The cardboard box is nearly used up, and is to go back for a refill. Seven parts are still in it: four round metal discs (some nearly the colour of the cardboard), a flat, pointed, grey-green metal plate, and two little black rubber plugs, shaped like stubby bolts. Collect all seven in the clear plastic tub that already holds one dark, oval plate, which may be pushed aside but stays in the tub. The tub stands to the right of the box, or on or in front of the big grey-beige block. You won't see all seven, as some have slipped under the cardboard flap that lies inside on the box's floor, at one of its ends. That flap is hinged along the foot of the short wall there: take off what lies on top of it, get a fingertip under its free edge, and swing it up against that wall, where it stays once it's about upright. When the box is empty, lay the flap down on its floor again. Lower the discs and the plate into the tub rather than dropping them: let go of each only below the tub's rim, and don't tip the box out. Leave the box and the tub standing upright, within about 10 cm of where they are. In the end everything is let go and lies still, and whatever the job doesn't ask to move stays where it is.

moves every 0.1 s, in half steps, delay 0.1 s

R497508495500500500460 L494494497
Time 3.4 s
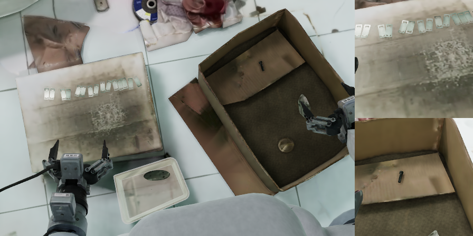C580 R580805319467558575591498542102e628713189 L447802292500556583600500500101e444727144

R496518489500500500460 L487486494
R490544474490498496464 L466474484
R486564463481496491483 L452466475e467456480
R476582449467492482494 L429468467e461446477
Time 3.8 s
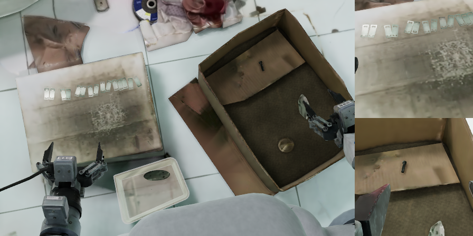C580 R579812314468563571590497543059e629715192 L442798289500556583600500501101e441723142

R473594443455488478500 L419474464
R467590446453484478500 L413486463
R468588450453484476500 L415494465
R471584456459488479500 L428502469
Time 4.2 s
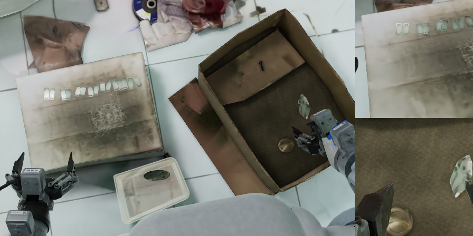C580 R575832301477588541585498552057e631720202 L427794283500556583600499500101e436714138

R474578465466490484500e505544586 L441502476
R482566475479494490500e508526570 L464502484
R491556480489494494500 L475500490
R495542485 L489500494
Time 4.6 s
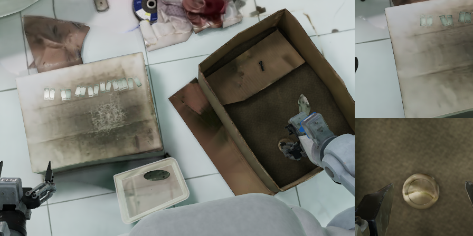C580 R571844296482595526583500556057e632726214 L419795279500556583600500500101e434711137

R497528493 L494500499
R498512500e508496522
R498506500e511492520
hold
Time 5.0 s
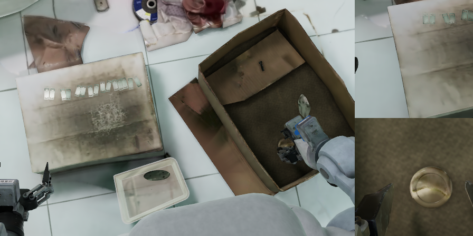C580 R570849294482595524583501556057e631728216 L418795279500556583600500500101e434710137

hold
hold
hold
R504510499
R505522497
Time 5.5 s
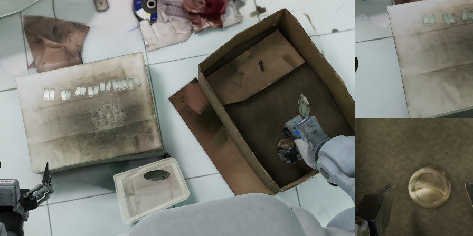C580 R570850295482595524582501557057e632728218 L418795279500556583600500500101e434710137

R505534493
R499540494e501506527
R499532496e507500532
R504520499
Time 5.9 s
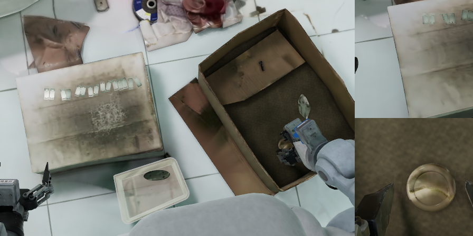C580 R571856294482595524583501556057e631729220 L418795279500556583600500500101e434710137

R502508500
hold
hold
hold
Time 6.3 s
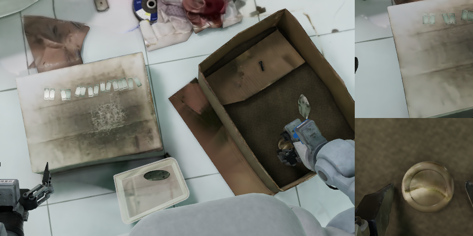C580 R571857294483596524582501557057e632729222 L418795279500556583600500500101e434710137

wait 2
R498502498500500500471
R498502498500500500471
R498500500500500500479
R500500500502500500488e506494511
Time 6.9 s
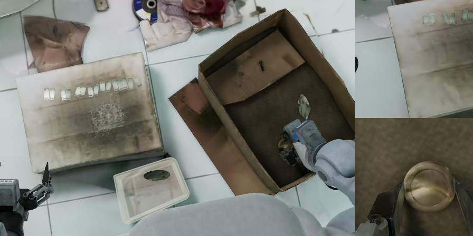C580 R571857294483596524582501557041e632729222 L418795279500556583600500500101e434710137

R500500500502500500488e506494511
R502500498500498498488
hold
R498486500
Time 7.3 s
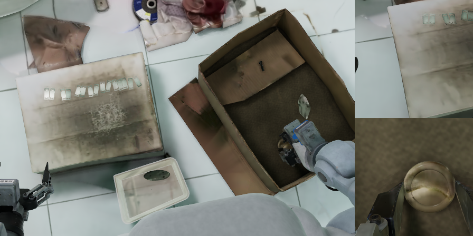C580 R571857293483595524582500557041e633728223 L418795279500556583600500500101e434710137

R496474499
R481442495
R469418491e531456520
R446390486498500502490e532452524
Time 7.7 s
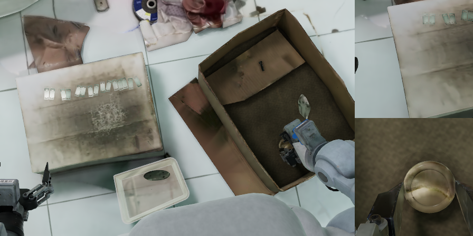C580 R569848292484596524583500556041e636724225 L418795279500556583600500500101e434710137

R434376480496498499490
R418366482498498500490
R418368482498496500490e528446606
R409382486498494500490e508472615
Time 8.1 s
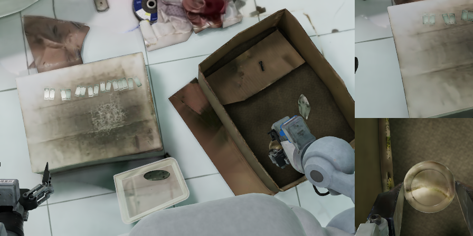C580 R557824288486597521584500555041e640717236 L418795279500556583600500500101e434710137

R404396491498494498490
R396434502498496500490
R390466511498496502490
R385510498496498497490
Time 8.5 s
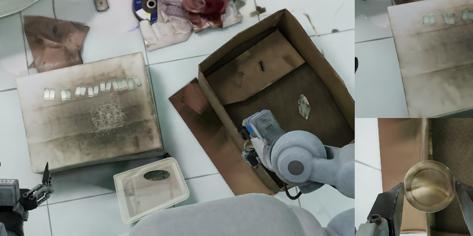C580 R537810287487598518583501556041e633723254 L418795279500556583600500500101e434710137

R381536483497498495490
R380560455492500497490e383602543
R392572445492500497490e388580537
R399578440493498495490
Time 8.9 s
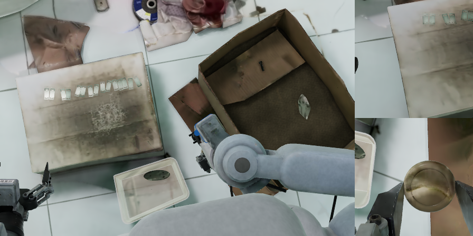C580 R516818283488598515583501556041e614742262 L418795279500556583600500500101e434710137

R401580438493500493490
R403584436495500493490
R406588435495500495490e390540515
R425592442495500495490e406522526
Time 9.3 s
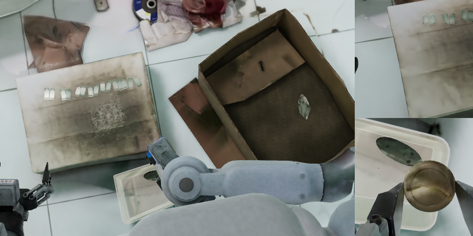C580 R491835269490599511583502556041e590755263 L418795279500556583600500500101e434710137

R441592463499498494490
R469586478
R487576483
R503556492e480496521
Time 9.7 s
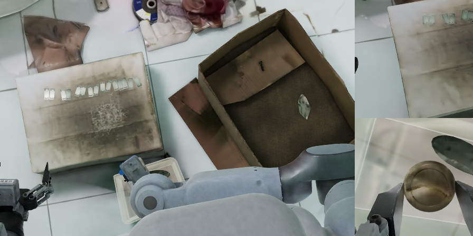C580 R481851264492599511582501557041e576758265 L418795279500556583600500500101e434710137

R507536493e487492528
R506516503
R506506501
R504502499
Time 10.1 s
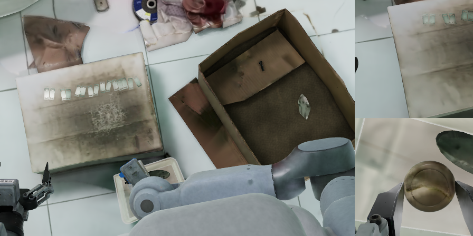C580 R482855264493599510582500557041e574758267 L418795279500556583600500500101e434710137

hold
hold
hold
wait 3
R502500500500500500516
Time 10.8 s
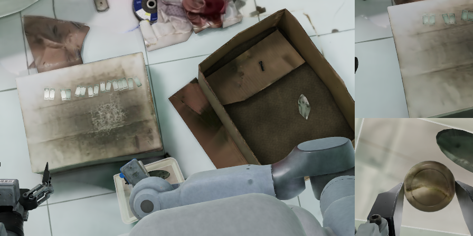C580 R482855263493599510582500557041e574758268 L418795279500556583600500500101e434710137

R500500500500500500516
R502488500500500500513
R502478500500500500505e502490523
R510452514e517482533
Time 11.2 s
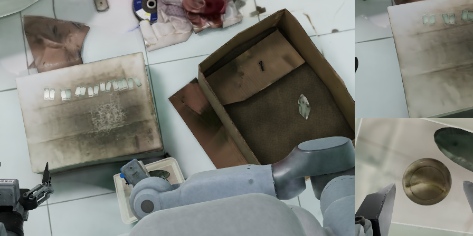C580 R482853263493599510583500556056e576757269 L418795279500556583600500500101e434710137

R519432530502502502500
R539420554502506502500
R551414568502508502500
R564416586506510503500e576444554
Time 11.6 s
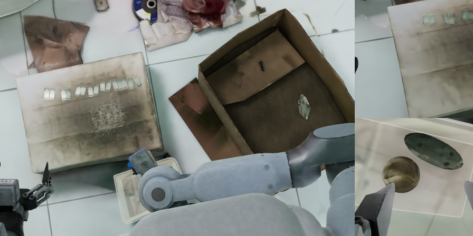C580 R491840272494599511585499553056e584751276 L418795279500556583600500500101e434710137

R564420586505510505500e579434556
R571426592505512505500
R571432592505514505500
R575442594506514503500
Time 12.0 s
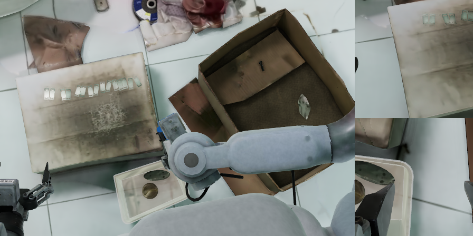C580 R506826289493599514589500545056e600739283 L418795279500556583600500500101e434710137

R577450597506514503500e577422522
R582466602508514503500e575420515
R587476607508514503500
R588494601506516503500
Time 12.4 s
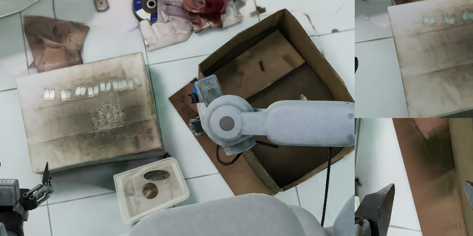C580 R520819306492598517593501538056e613727285 L418795279500556583600500500101e434710137

R589506605506516501500
R590528601504514501500
R590540601504514501500
R587560594504514499500
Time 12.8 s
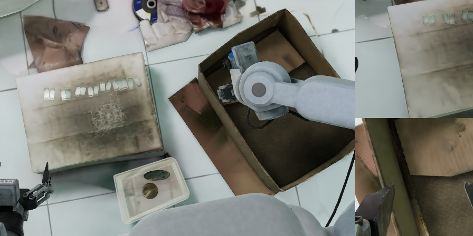C580 R536822325492597521596502529056e623718282 L418795279500556583600500500101e434710137

R582572587504512499500
R571576569502510498500
R561576555500506498500
R540566537e483506517
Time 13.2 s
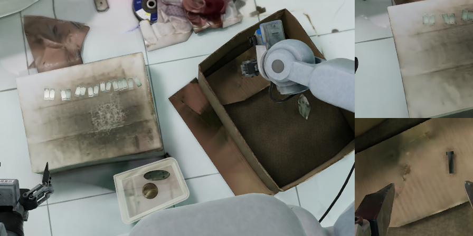C580 R551836343493597524598502522056e623718282 L418795279500556583600500500101e434710137

R534558526e482504519
R517538517
R508526510
R500514502
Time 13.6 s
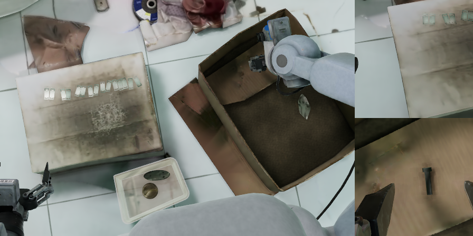C580 R556845347494597524598501521056e621719284 L418795279500556583600500500101e434710137

R500506500
R498504498
R498502498
R498502498
R498502498
R498502498
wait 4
R501512496500500500469
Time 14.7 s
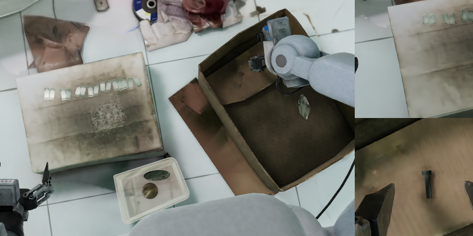C580 R556845347494597524598501521056e620720285 L418795279500556583600500500101e434710137

R501522492500500500469
R502534490500500500478
R503538492500500500494
R503530494
